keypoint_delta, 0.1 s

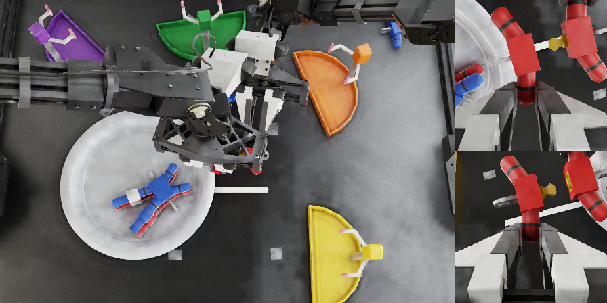R 45 741 238, -16 33 -93, -97 14 22, 14. L -12 709 184, 10 98 -16, 96 -14 -24, 13. Camera 802, 0 96 28, 100 0 0

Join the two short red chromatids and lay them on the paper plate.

R499494500486505504512501499 L500500500487502503513498497
